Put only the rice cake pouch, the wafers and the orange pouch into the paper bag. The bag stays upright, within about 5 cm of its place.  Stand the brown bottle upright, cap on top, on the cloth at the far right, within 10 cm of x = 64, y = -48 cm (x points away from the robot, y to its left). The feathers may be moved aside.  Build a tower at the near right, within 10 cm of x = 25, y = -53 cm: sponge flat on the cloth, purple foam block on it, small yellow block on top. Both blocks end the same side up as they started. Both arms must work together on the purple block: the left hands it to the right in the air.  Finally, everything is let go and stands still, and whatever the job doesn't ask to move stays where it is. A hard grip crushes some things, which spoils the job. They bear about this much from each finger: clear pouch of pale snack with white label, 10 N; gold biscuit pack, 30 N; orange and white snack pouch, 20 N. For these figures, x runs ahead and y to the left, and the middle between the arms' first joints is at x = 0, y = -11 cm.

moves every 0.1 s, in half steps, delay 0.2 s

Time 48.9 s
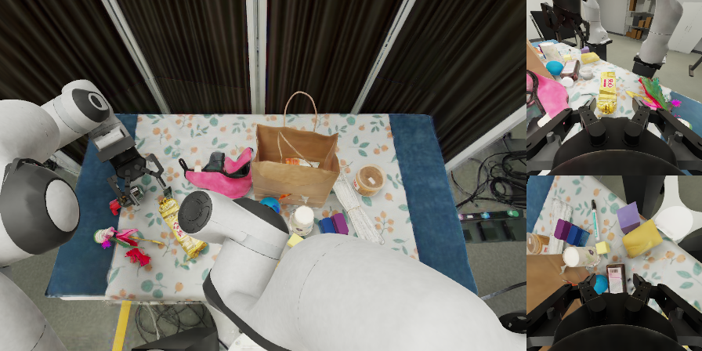C567 R496694292530595510429529435074e541555225 L419698318548554431420495440072e411590272

L517500526504496490500
L511506521503496491500
L506512511501498493500
L503514506
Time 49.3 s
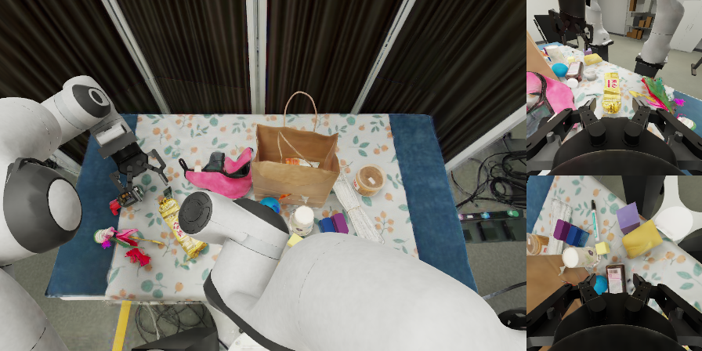C567 R496695292530595510429529435074e541555226 L421696321550554432420498440072e411591273

L500512503
L499504501
hold
L499494501
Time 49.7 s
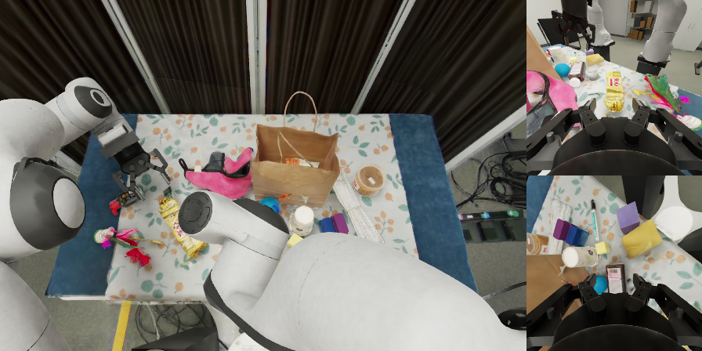C567 R496695292530595510429529435074e541555226 L421698322551553432420500439072e410593274

L500494500
L501494499
L501496496
L501496496
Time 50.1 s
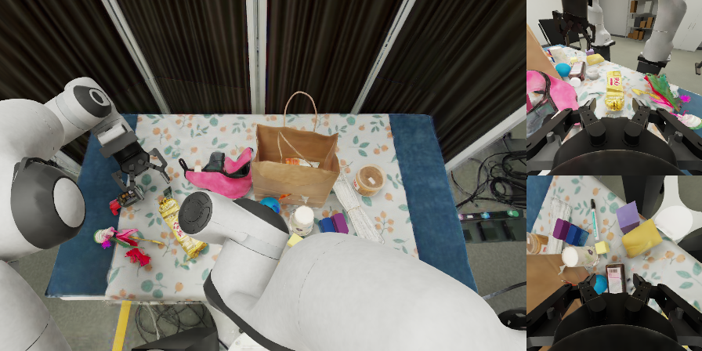C567 R496694292529595510429529435074e541555226 L421698323552552432421500439072e410593274

L501496496
L501496496
L501496496
L500496494
L500496494
L500496494
L500498494
L500498497
L500500497
hold
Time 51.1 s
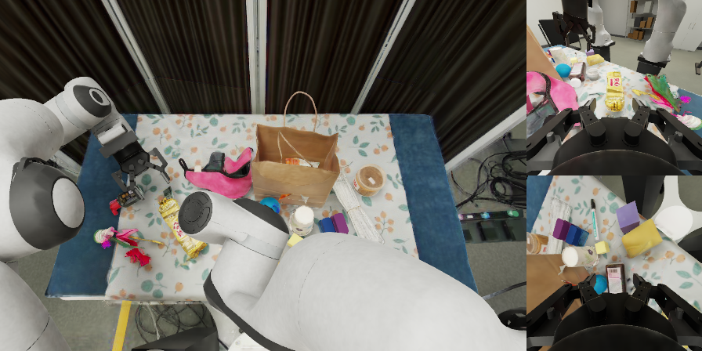C567 R496694292529595510429529435074e541555226 L421697323552552432420500439072e410593274

hold
L499504501
L499504501
L497504503
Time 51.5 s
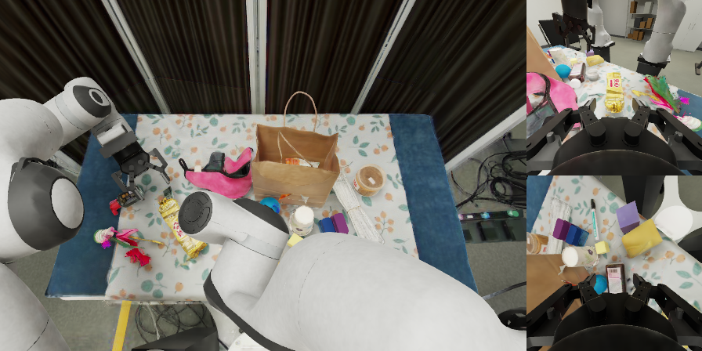C567 R496694292529595510429529435074e541555227 L421697322552552432420500439072e410592274

R497516503485498489500 L497504503
R492532506472498477500 L497504503
R490546510459500467500 L497504503
R481556512452502466500 L497504503
R481564515459504473500e476584652 L499504501
R488568513470504483500e467574614
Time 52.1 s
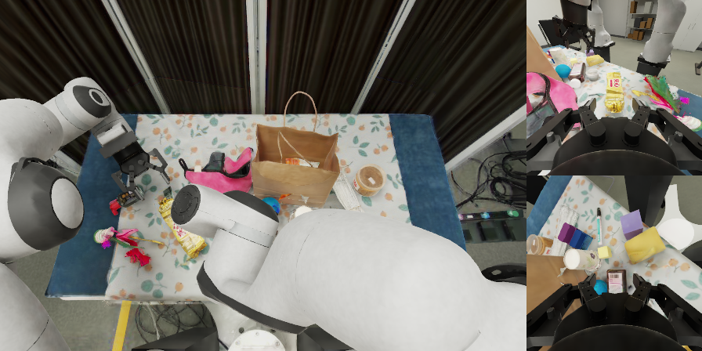C567 R498697292540592501434530431074e541559236 L421697322552552432420500439072e410592274

R496556510483500489500
R502532507491498492500
R500510508497496492500
R499500510500496494500
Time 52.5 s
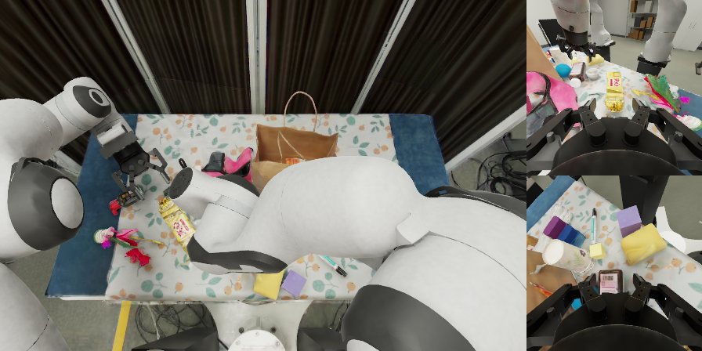C567 R497709293546588486434524429074e539569254 L421697322552553433421500439072e410592274

R498498511500498494500e470500491 L507524487
R498502511e467502491 L516546474499500501500
R495506512 L521560465
R490504507 L528564461
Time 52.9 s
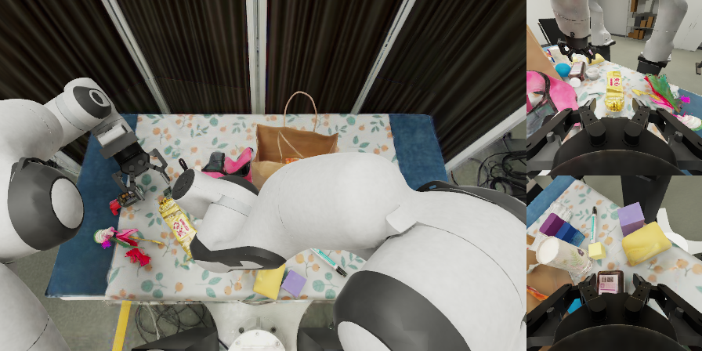C567 R498711293548587486435524428074e538570256 L421699322552553433421500439072e410592274

R492506506 L531560464
R493508507 L531558469
R496510507e474504495 L527548476
R496512510e473504494 L523542484
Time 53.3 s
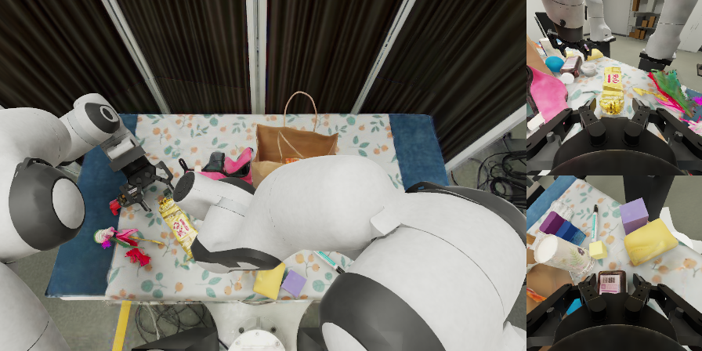C567 R499713294549586487435526428074e535571256 L424707316552553433422498438072e411593274

R496510507 L519536488
R493508504 L519534491
R490500502 L515524495
R489496503 L514518499
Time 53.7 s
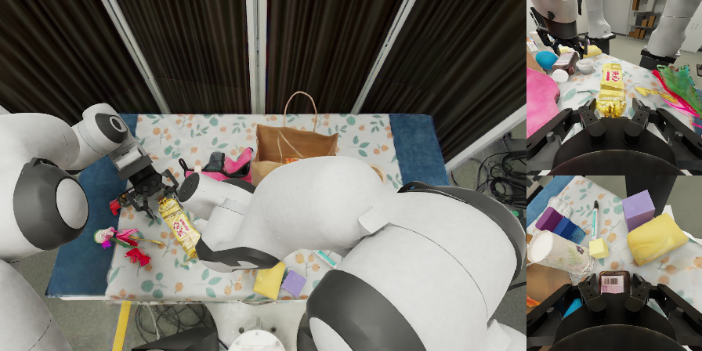C567 R501717295550586488435527428074e533572256 L426713313551553432421497438072e412593275

R489492503 L511512502
R489492503 L510510507
R489492503 L510510507
R489492503 L510510507
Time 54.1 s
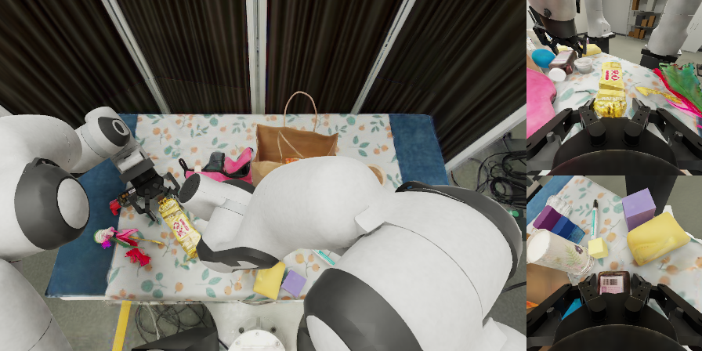C567 R501717295550586487436527428074e533572256 L427714311551553432421497438072e412593275

R489492503496500502462 L510508507501500496477
R489492500499500501462 L507506507500500497477
R493494499500500500464e484496488 L503504506500500500477
R497496497500500500476e487496488 L497502506500500500492
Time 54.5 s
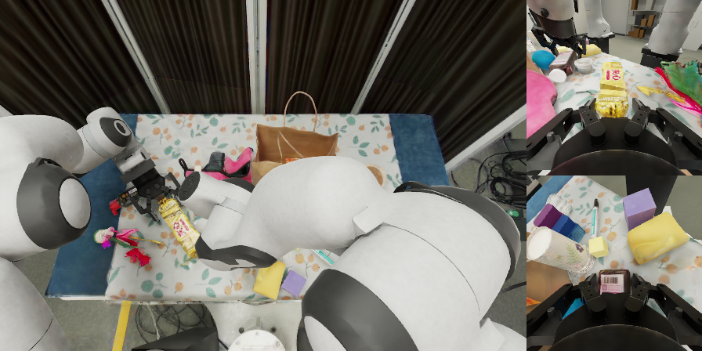C567 R500717296549586487436525428066e532572256 L428715312551553432421499439064e412594275

R500496497500500500476 L499502504
R500496497500500500476 L497502503
R500496497 L497502503
R500496497 L497502503
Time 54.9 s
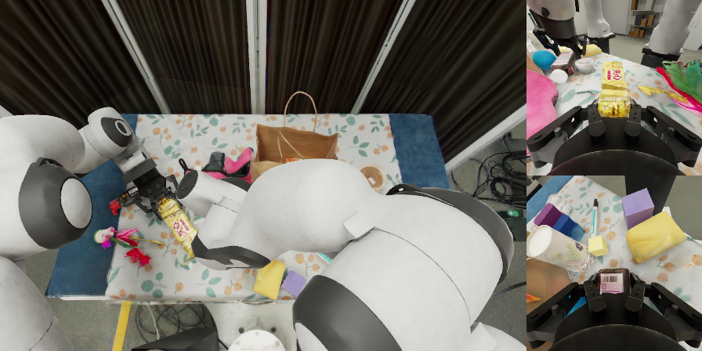C567 R500717296549586486436525428060e531572255 L429715312551553432421499439049e412594275

R500496497 L497502503
R501496499 L497502503
R501496499 L497502503
R501496499 L497502503
R501496499
R503496497
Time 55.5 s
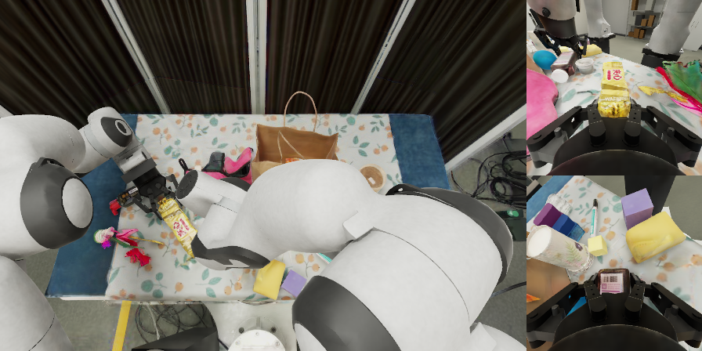C567 R500717296549586486435525428060e530572255 L428715312551553432421499439049e412594275

R504496498
R504496498
R504496498
R504496498
R504496498
R504498498
hold
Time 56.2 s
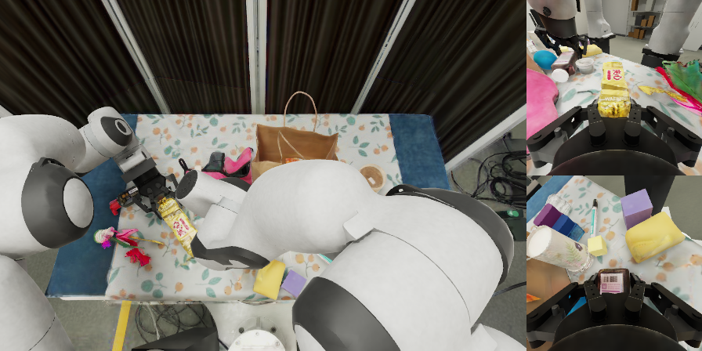C567 R499717295549586486435525428060e530572255 L428715312551552432421499439049e412594276

hold
hold
hold
hold
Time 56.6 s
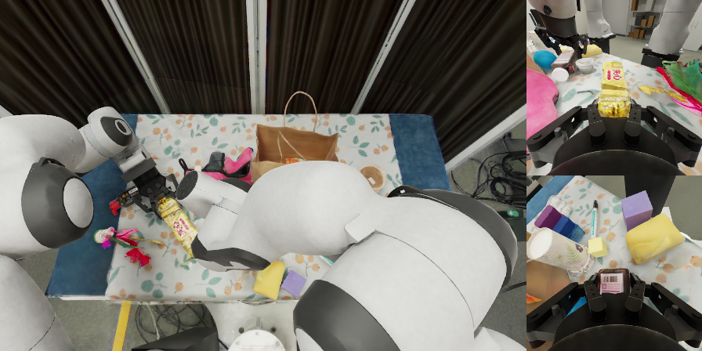C567 R500716295549586486436525428060e531571254 L428715312551552432421499439049e413594275

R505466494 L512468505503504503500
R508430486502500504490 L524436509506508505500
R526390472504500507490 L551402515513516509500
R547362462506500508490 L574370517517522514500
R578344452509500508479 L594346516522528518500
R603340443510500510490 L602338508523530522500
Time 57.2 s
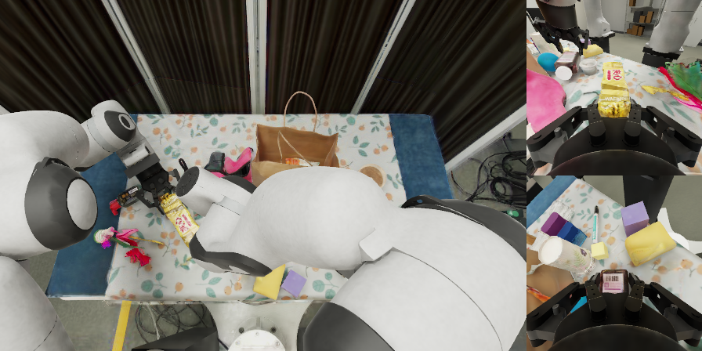C567 R500709294546588486434523428051e533566247 L432711316548556433418501442049e416592274

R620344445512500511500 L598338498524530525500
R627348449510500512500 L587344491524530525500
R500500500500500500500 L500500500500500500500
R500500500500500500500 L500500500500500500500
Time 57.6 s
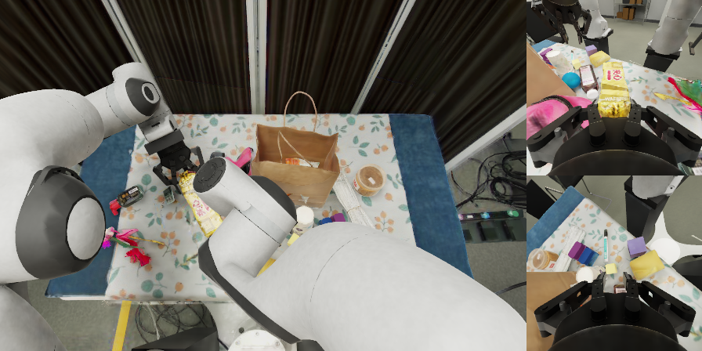C567 R512686288539591489432520429036e542554222 L450691324536567435411503454049e425581268

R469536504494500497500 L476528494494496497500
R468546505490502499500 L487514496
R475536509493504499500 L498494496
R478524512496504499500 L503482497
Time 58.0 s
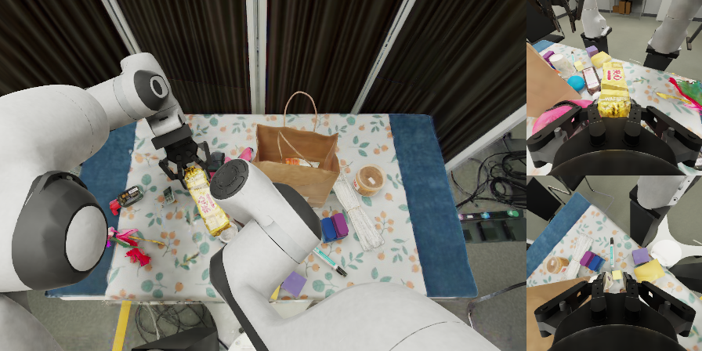C567 R517679286537592492433521429036e545552207 L452690325534569436410503456049e427579267

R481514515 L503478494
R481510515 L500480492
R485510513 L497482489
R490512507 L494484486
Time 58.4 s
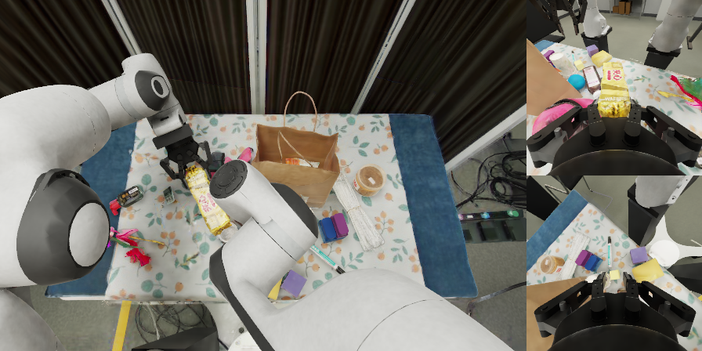C567 R516682286537593491432520429036e544552211 L453690327534569436410504457049e427580268

R499510504 L492488485
R507506501 L495494485
R510500501 L497498486
R510494501 L498502490
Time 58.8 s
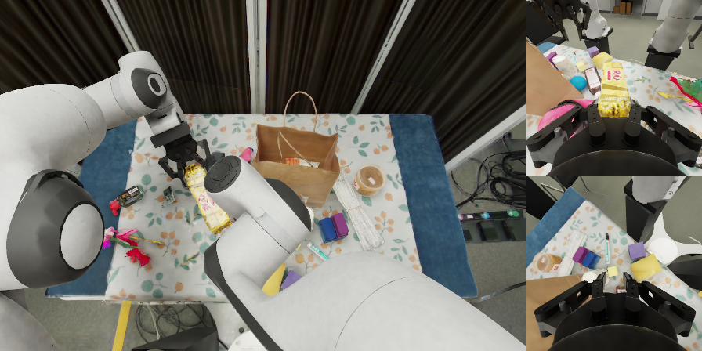C567 R513683288536593489431519430036e543553214 L452688326535569436410505456049e426579267

R506492500 L498504496
R504494498 L497504500
R503494497 L496502504
R503494497 L496502504
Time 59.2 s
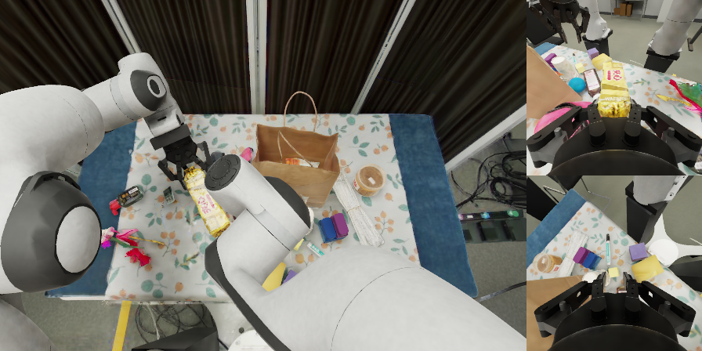C567 R514684288537592489432519430036e543553216 L453688325535568436410504456049e426578266

R503496497 L499502504
R503496497 L500502506
R503496497 L500502506
R503496497 L500502506
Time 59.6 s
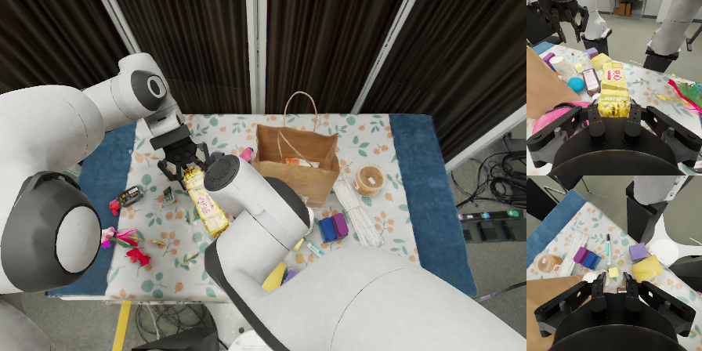C567 R514684288538592489432519429036e543553216 L452688324534568436410504456049e426578266

R479514508505498510538 L495460517513508507500
R455534516506496520538 L490420531523514513500
R434554524508494527537 L487382540533520517500
R423574524505494532524 L487358543539520517500
R423590518501494534512 L487352540543520518500
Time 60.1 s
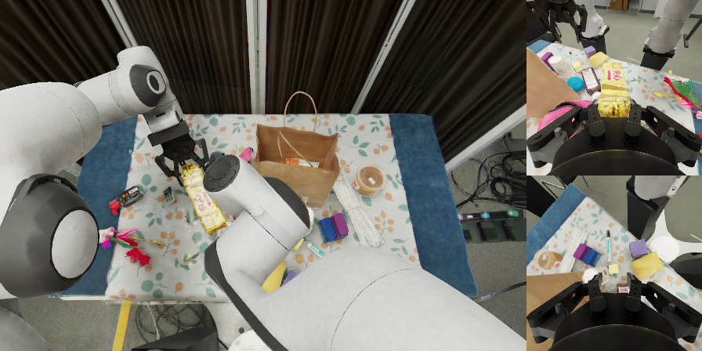C567 R511684290534594493432519429056e543553216 L450683327529573438408503460049e427576263

R426598515498494534500 L484358535545518520500
R438604511497496527500 L483372533549518518500
R452604510495498523500 L483382530553518519500
R471580508496500516500 L481398523557518518500
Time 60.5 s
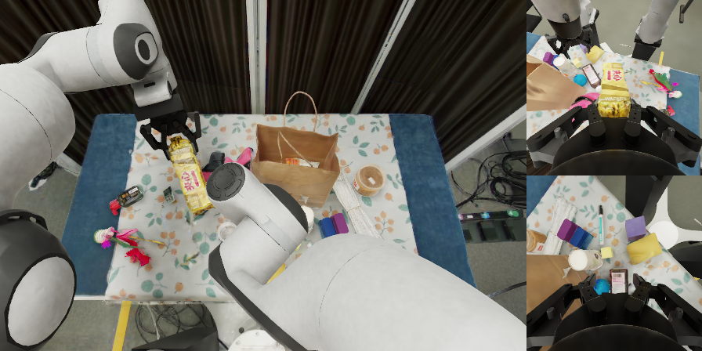C567 R501693294521598499433514427074e542554222 L448660335515587454405501470049e429566251

R485556508496500510500 L481406518560520518500
R493534510497502506500 L482420511563524518500
R495522512 L482430505564528516500
R495516514 L488460492546522510500
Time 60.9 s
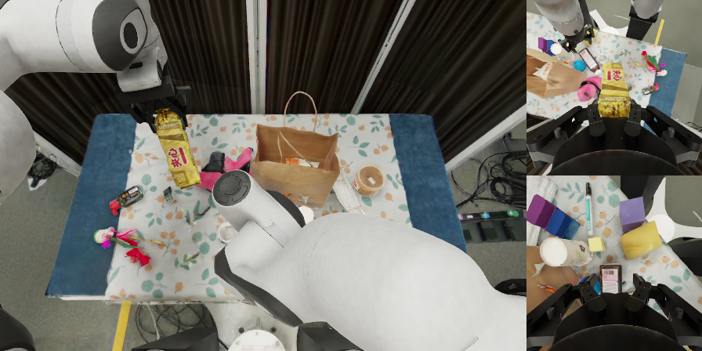C567 R497702293515599497433508426074e541557231 L445642342502598482403498477049e431558236

R495516514 L494486483526514505500
R495516512 L494506483509510503500
R495516506 L497514494504508501500
R494514503 L499514504503506500500
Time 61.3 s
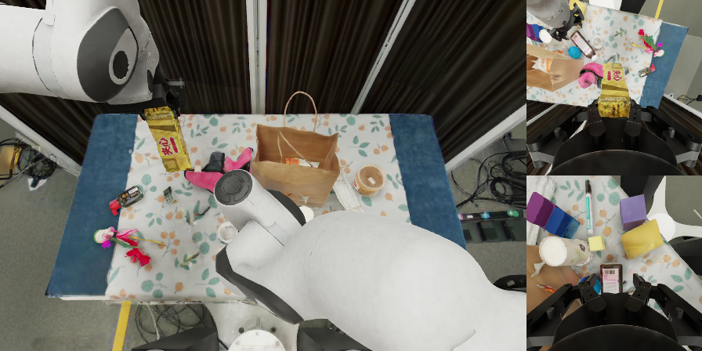C567 R497702294514599497433508426074e541557232 L443633342496600504401497484049e431553221

R494508500 L500512506501506499500
R497502500 L500508503
R497496500 L500504503
R500494500
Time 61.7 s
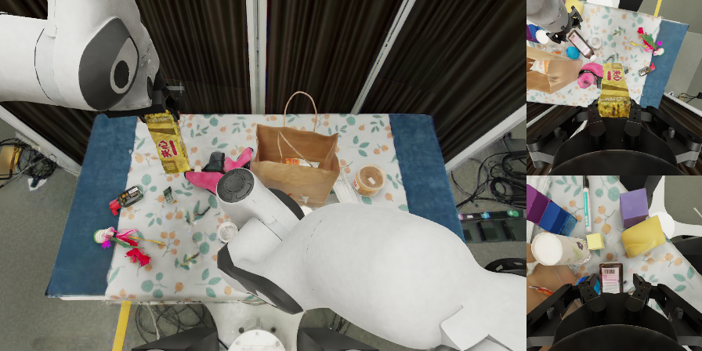C567 R497705295513599496432506427074e540558235 L443634341495600506401496486049e431553219

R501494499
R503494497
R503496497
R504494498
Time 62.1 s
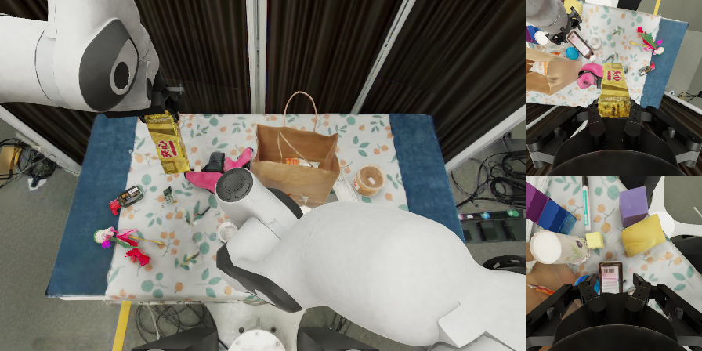C567 R496705295513599496432506427074e540558235 L443635341496600506401496487049e431553219

R504494498
R504494498
R504494498
R504494498
R504494498
R504496498
R503496497
R504498496
R504500496
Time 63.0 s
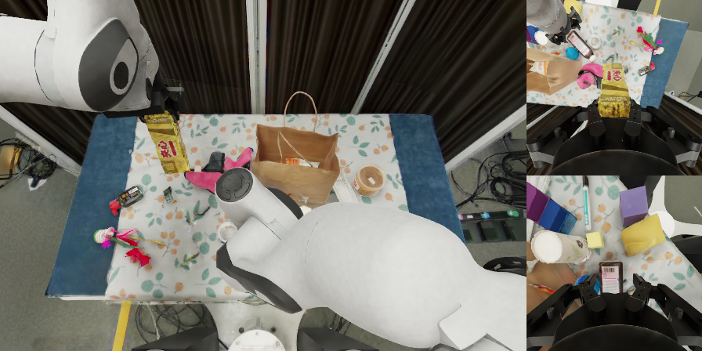C567 R496704295513599497432506427074e540558235 L443635341496600506401496487049e431553219

R505500494
R503500494
R503500494
hold
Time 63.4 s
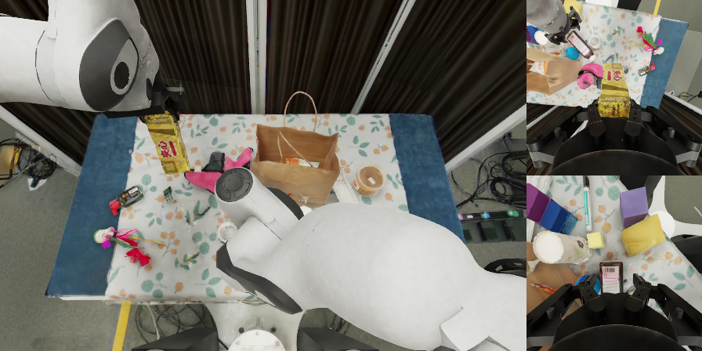C567 R496704295513599497432507427074e540558235 L443635341496600506401496487049e431553220

hold
hold
hold
hold
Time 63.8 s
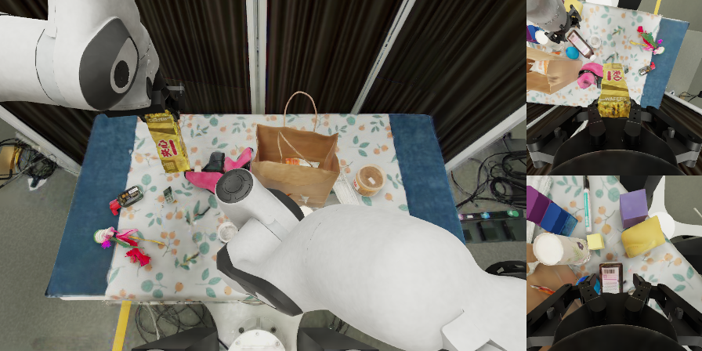C567 R497704295513599497432507427074e540558234 L443635342496600506401497487049e431553220

hold
R506510500501496501500
R511518497504494501500
R517526497506492503500
R518532498507494504500
R511536500504496504500
R504536501
R496538504
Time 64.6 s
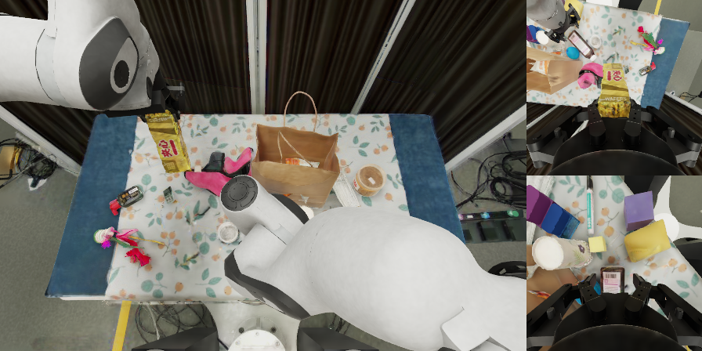C567 R500706294514599499435509425074e541558235 L443635342496600506401497487049e431553220

R492542506
R489548506
R489552506
R490552507
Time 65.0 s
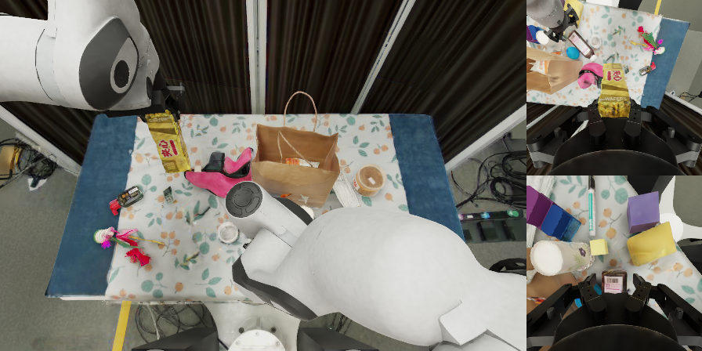C567 R502708293515599501436510424074e541558236 L443635342496600506401497487049e431553220

R489552509
R490550510
R489548512
R486542512
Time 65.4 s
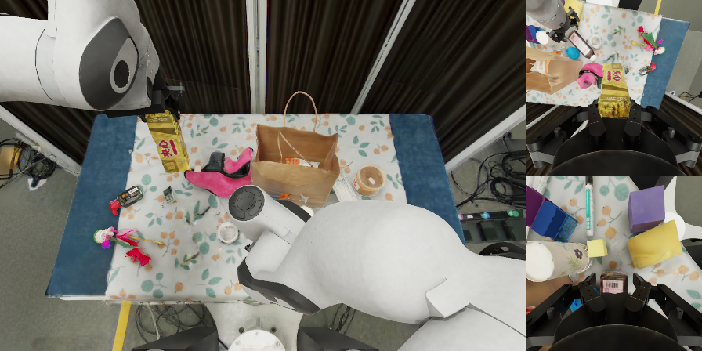C567 R502712293514599501436510424074e540560239 L443635342496600506401497487049e431553220

R485534513
R482528513
R482524516
R482524516500500506462
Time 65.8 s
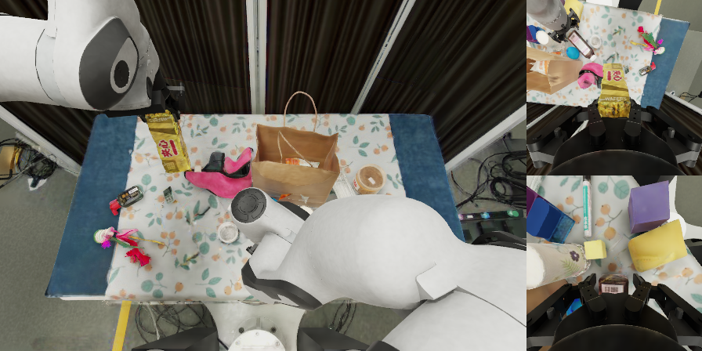C567 R503715292514599500436510424074e540561241 L443635342496600506401497487049e431553220

R482524516499500504462
R486524512499500504464
R500500500500500500500
R500500500
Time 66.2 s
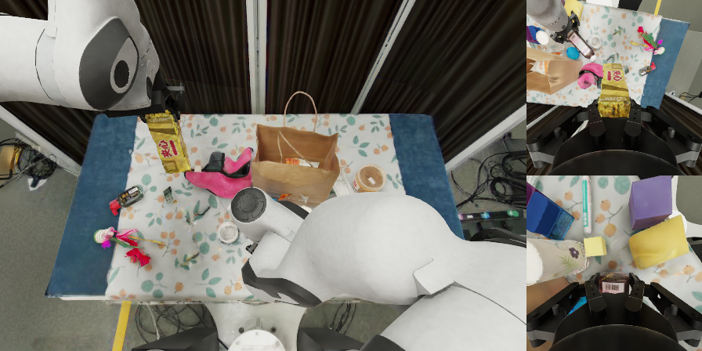C567 R502715294513599501436510424057e540561242 L443635342496600506401497487049e431553220

hold
R500500500500500500514
R497500494500508500479
R495500487500516500479
R492500482500520500473
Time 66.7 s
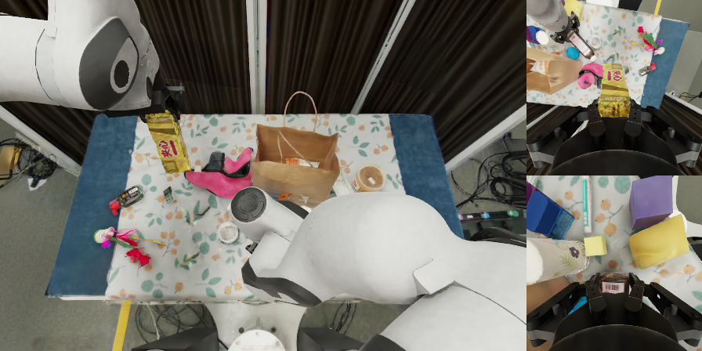C567 R502715294513599501435510424060e540561242 L443635342496600506401497487049e431553220

R492502476499522499479
R493502472497522500479
R495502468496522499479
R496502466496522499490
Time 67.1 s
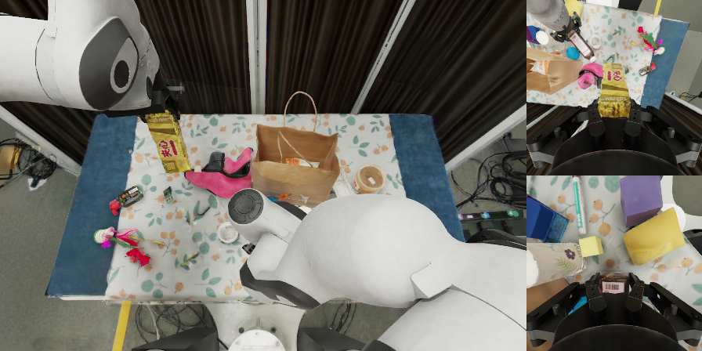C567 R500715293513599502429511430057e539561242 L443635342496600506401497487049e431553220

R494502462494522500490
R494502462494516500490
R496502466494510500490e488494483
R499502469494508500490e491494483
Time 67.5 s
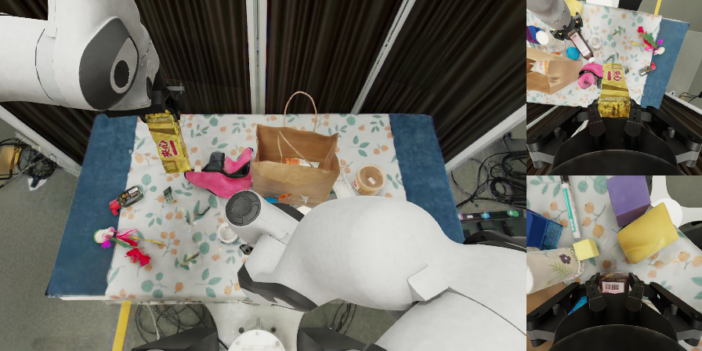C567 R500715292513599502423511437057e539561241 L443635342496600506401497487049e431553220

R500502470494506500490
R502502472494504500490
R505502472494502500490
R505502472494502500515
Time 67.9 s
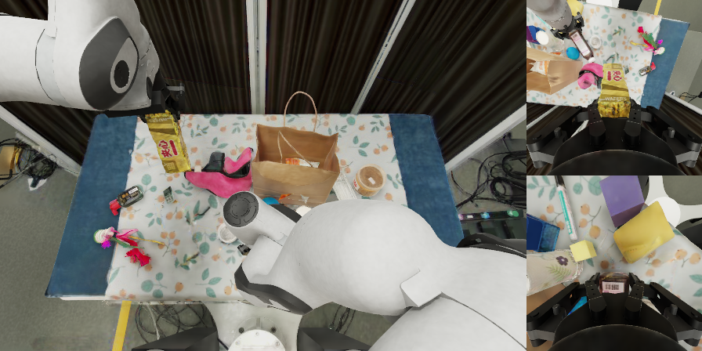C567 R499715291513599501422511439057e537561240 L443635342496600506401497487049e431553220

R505500474494502500515
R505502480487500493515
R503502494480500487509
R496498513475502482500
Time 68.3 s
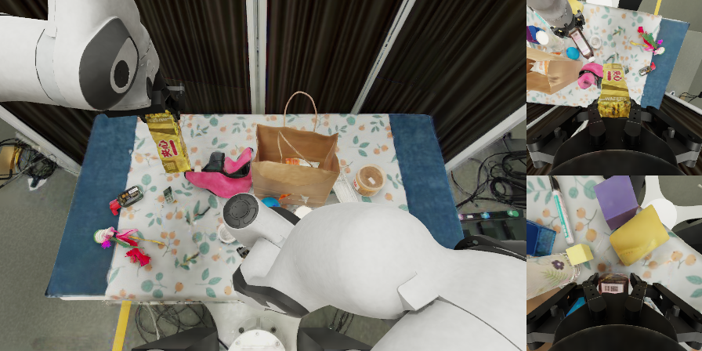C567 R499716288513599498420510440067e537561240 L443635342496600506401497487049e431553220

R484498529474502481500
R475504539472502483500
R470516541471504484500e464548568
R470526541473504485500e460556575
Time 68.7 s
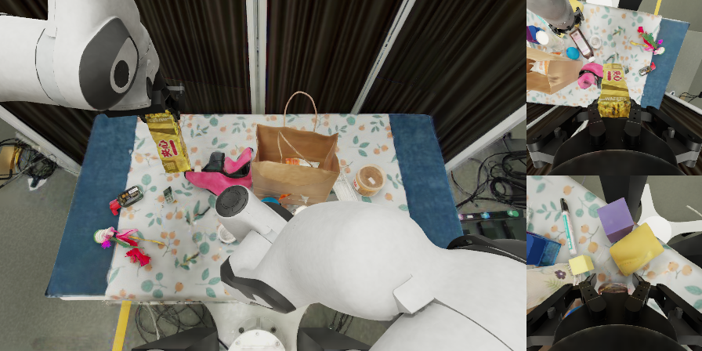C567 R501714285523596487421511440072e536562241 L443635342496600506401497487049e431553220

R473530541473504485500
R477528539480504489500
R484522537488502495500
R489516536
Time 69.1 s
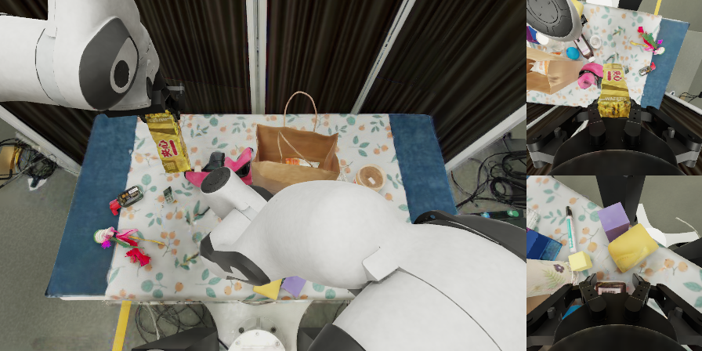C567 R499715286531592474420509440072e532566246 L443635342496600506401497487049e431553220

R493508531
R494504530
R494502530
R494504527
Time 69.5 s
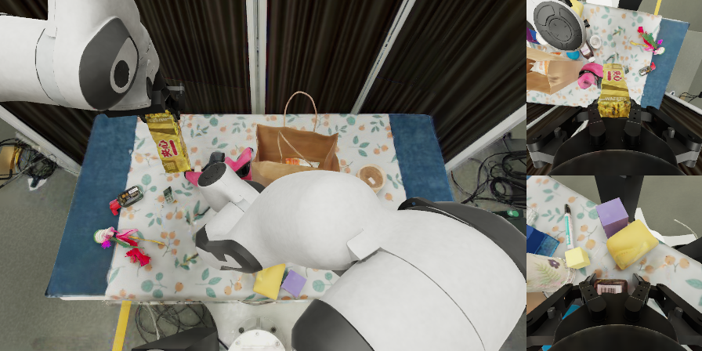C567 R498718287532590471420509440072e530569250 L443635342496600506401497487049e431553220

R495506520
R497506509
R500504503
hold
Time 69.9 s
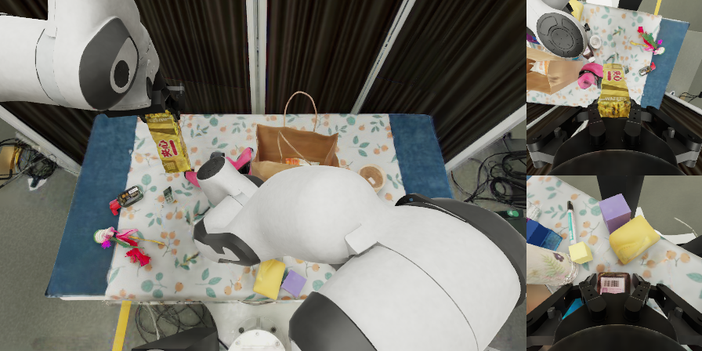C567 R497717291532590470420508440072e530570252 L443635342496600506401497487049e431553220

hold
R503496500
R503496500
R503496500
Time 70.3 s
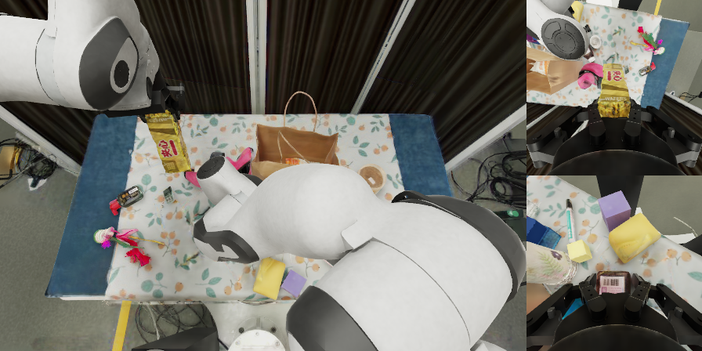C567 R497718291532590470420508440072e529571253 L443635342496600506401497487049e431553220

R503496500
R501496499
R501496499
R501496499
R501496499
R501496499
R501496499
R501496499
R503496500
R503496500
R503496500
R504498498
R503500497
R504500496
R503500497
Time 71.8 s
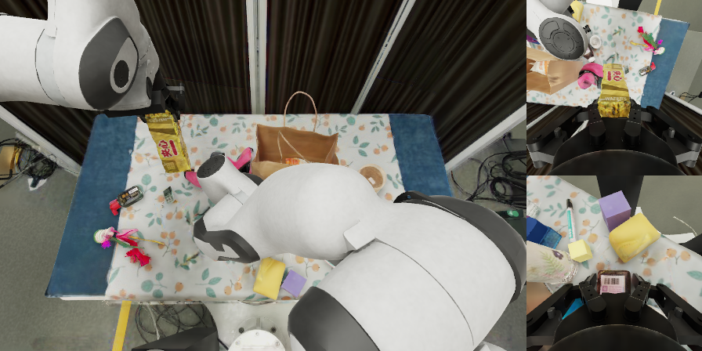C567 R497718291531590470420508441072e530570252 L443635342496600506401497487049e431553220

hold
hold
hold
hold
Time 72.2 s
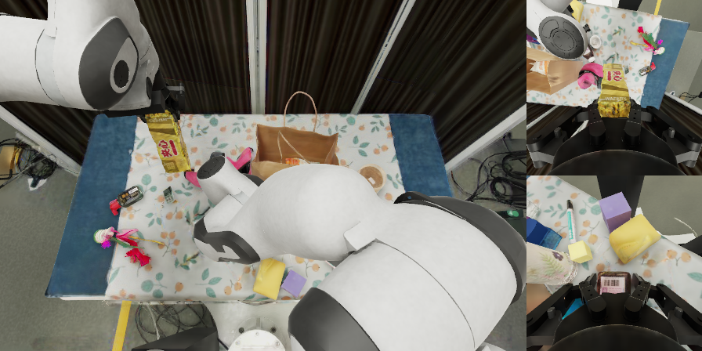C567 R497718291532590470420508440072e530570252 L443635342496600506401497487049e431553220

R497500506501502499494
R495500509501502496494
R492500514503502494494
R489500517503502494500
R486500517503504494500
R486500515501504496500
